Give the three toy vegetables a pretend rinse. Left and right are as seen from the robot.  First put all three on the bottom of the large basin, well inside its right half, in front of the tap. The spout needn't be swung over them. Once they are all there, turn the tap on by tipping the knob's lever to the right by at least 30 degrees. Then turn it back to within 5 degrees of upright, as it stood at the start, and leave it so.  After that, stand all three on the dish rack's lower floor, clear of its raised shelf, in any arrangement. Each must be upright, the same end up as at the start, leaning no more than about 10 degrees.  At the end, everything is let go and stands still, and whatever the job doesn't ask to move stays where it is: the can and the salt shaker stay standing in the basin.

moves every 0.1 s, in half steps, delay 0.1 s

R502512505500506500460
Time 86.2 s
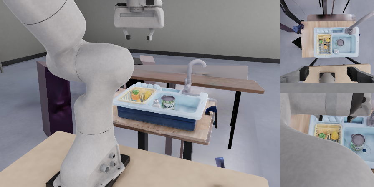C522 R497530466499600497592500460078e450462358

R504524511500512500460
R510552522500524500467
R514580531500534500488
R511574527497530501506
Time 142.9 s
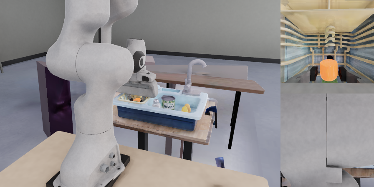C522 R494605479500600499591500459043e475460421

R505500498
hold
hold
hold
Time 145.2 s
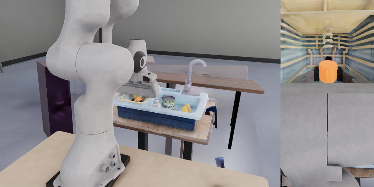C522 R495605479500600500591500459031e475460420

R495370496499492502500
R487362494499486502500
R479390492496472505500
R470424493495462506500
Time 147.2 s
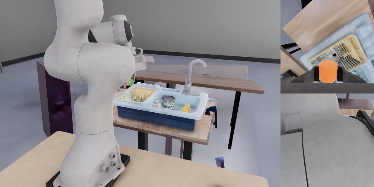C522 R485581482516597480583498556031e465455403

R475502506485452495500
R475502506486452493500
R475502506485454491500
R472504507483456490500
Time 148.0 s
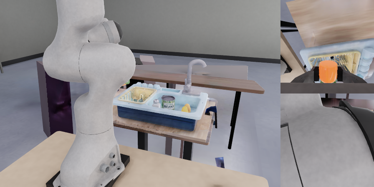C522 R479582485537591481551497586031e463455407

R466516511481466475500
R465520513480472471500
R463524514482482467500
R462528515484490464500
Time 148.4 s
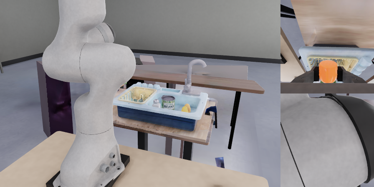C522 R476584486552584482534499594031e462456412

R464532516484496464500
R466532515484498464500
R466534515484500464500
R468532516484500464500
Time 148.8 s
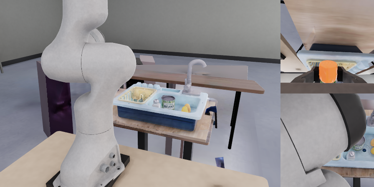C522 R472587487567571479531499595031e461460423

R466532515484502464500
R466530515484502464500
R465530514484502464500
R467528513486500465500
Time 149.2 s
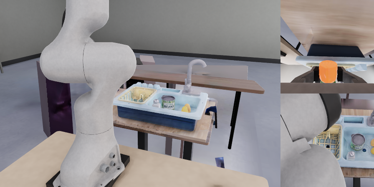C522 R468591489579556475531499595031e458467435

R473522511489500473500
R476518509490500478500
R481512507491502481500
R484506506492502479500
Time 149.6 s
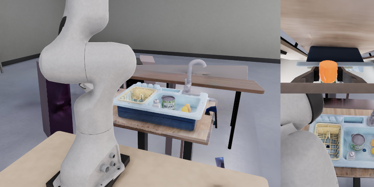C522 R464596491586544473530499595031e455475445

R484504506491502481500
R482506505491500481500
R480508504490500480500
R483506503492500483500
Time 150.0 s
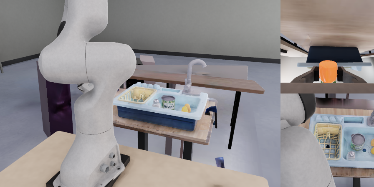C522 R463597492589536472531499595031e452479449

R486504502493502488500
R491500500495502491500
R494496499496502494500
R495492497
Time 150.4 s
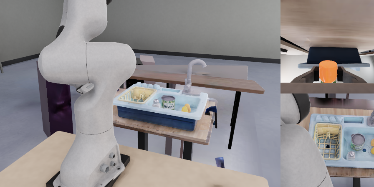C522 R462599492590531471531499595031e450483452

R495490497
R493492497
R493496497
R495498496
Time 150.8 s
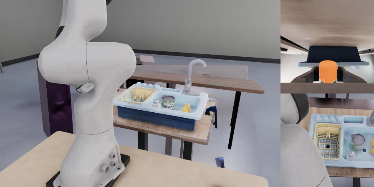C522 R462597492591529471531499595031e450483452

R497500496
hold
hold
hold
hold
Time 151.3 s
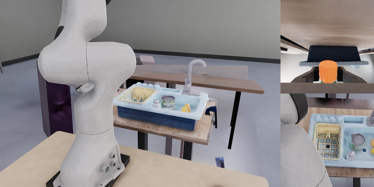C522 R461597492591529471531499595031e449483452

hold
hold
hold
R500514500
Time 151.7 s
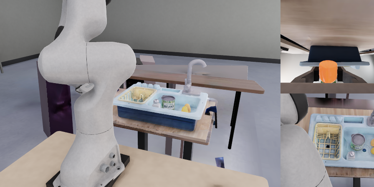C522 R461597492591529470531500595031e449483453

R501528498
R500546500
R500556500
R501548503
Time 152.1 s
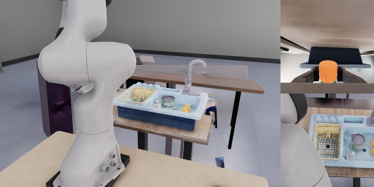C522 R461600492591529469532502595031e449485454

R500546504
R499540506506498501500
R499534506506498501500
R499526506507496499500
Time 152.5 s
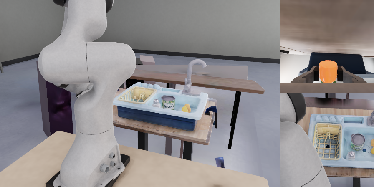C522 R461606491590528468533504594031e449489457

R499522506507496499500
R498522508507496499500
R498520508509496500500
R500522509509496500500
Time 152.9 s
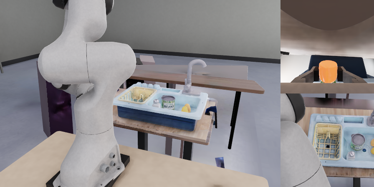C522 R461609491590528467533504594031e448492458

R501524507509496500500
R503524508507496499500
R503518508507494499500
R500514509507494499500
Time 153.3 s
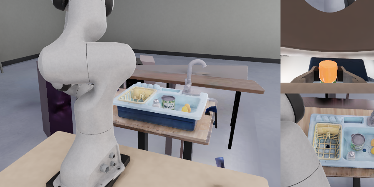C522 R461611491590528467534504594031e448493459

R500510509507494499500
R500508509509494500500
R502506510509494500500
R502506510509494500500
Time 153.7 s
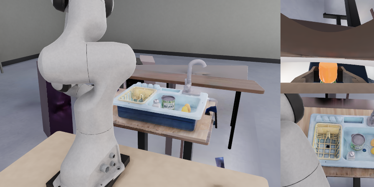C522 R461612491590528467534503594031e448494460

R503504508507494499500
R503502504
hold
R502500496
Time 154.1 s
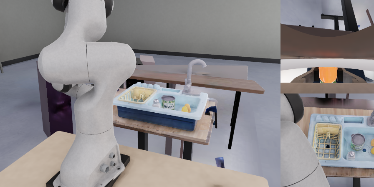C522 R461613492591529470532500595031e447494460

R503500495
R503500495
R503500495
R503500495
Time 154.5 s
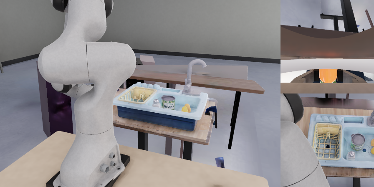C522 R461613492591529471531500595031e447494460

R503500495
R503500495499502502529
R502500496499502502529
R502498496499502502518
R499496502
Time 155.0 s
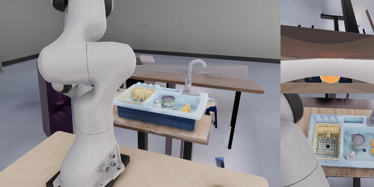C522 R461613492591529471531500595061e447494460

R498494504
R498494504
R498494504
R498494504
R498496504
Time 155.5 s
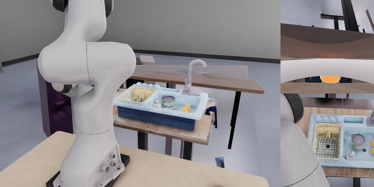C522 R461613492591529471531500595060e447494460

hold
R491482500
R486466502
R479440503
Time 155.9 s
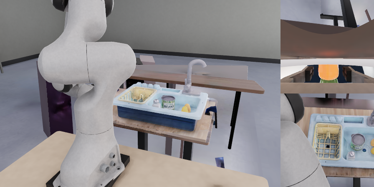C522 R461612492591530471531499595060e448493459

R477420502
R478418501498502508500
R484424497500502518500
R492442489505504527495
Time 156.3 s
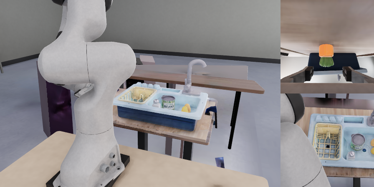C522 R458603495590532470532499595060e448487455

R500458485506504534495
R506472483509504537495
R508478482509504537500
R507482481509504537500
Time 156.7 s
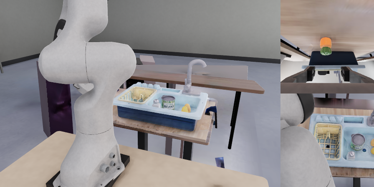C522 R457597495583548471534499594051e453478448

R505484480509504537500
R503486479509504537500
R502486481512504536500
R502486481512502536500
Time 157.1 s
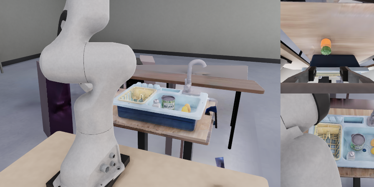C522 R457595495571565472537499593048e457471440

R502486481512502536500
R502486481511502538500
R502486481513504539500
R504486482514504540500
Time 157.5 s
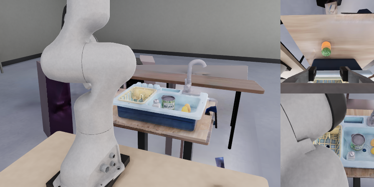C522 R457594495556580476540499592048e461465432

R504486482516504541500
R504486482516502541500
R502486481518502542500
R502486481518502542500
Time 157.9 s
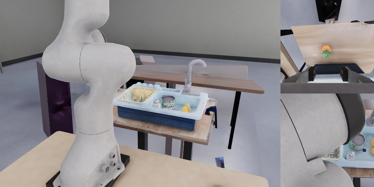C522 R458592495536592483543500590048e463461424

R502486481518504542500
R504486482519504540500
R504486482520502538500
R503490484519502531500
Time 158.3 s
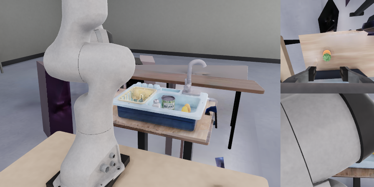C522 R458590495513599492547501588048e464458417

R503492484515500525500
R502496486508498515500
R501498487504498506500
R501500489
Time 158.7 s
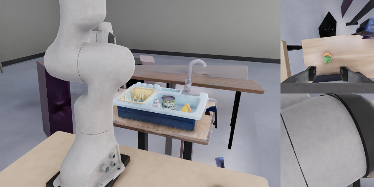C522 R458589494501600500548500588049e463456412

R498502490
R498502490
R498504490
R498502490
R499500493
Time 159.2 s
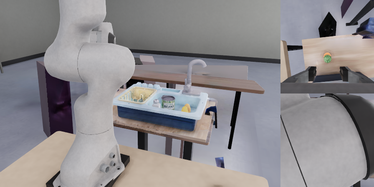C522 R458589494500600500548500588049e463456412

R497498496
hold
hold
hold
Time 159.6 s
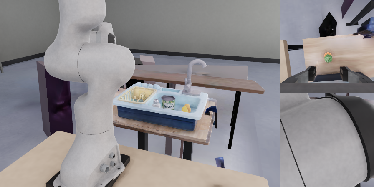C522 R458589493500600500547500588049e463456411

hold
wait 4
R503522504
R505540504
R502566505
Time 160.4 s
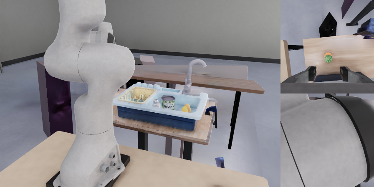C522 R458589493500600500547500588049e463456412

R501584507
R498588508
R496584509
R494574513
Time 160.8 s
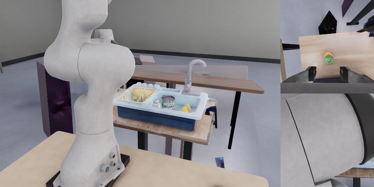C522 R459597492500600501547499588049e465458418

R495560515
R493548519
R495540520
R495536520
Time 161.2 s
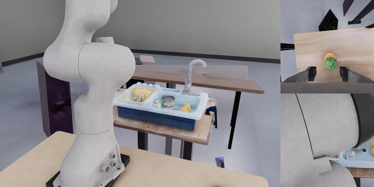C522 R459604491500600500547500588049e467461426

R495534520
R494536517
R494536517
R494532517
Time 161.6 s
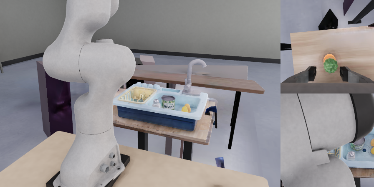C522 R459607491500600500547500588049e468463429

R494528517
R496522518
R497520516
R497518516
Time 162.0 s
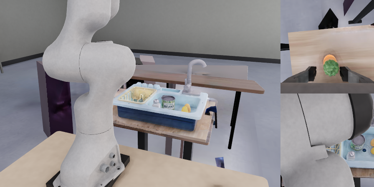C522 R459608492500600500547500588049e468464431

R495518515
R496516514
R498514510
R499508506
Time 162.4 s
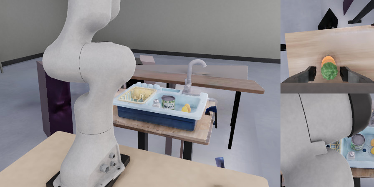C522 R459610493500600500547500588049e469465432

hold
hold
R501494498
R502494496
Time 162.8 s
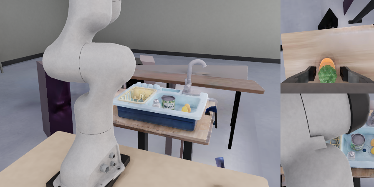C522 R458611494500600500547500588049e469466434

R502494496
R502494496
R502494496
R502494496
R502494496
R502494496
R502494496
R502496496
R501496494
R501498494
R500500496
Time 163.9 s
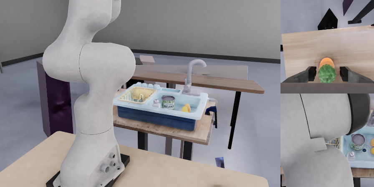C522 R458611494500600500547500588049e469466434

hold
hold
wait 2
R499500502499500502495
R499500502499500502495
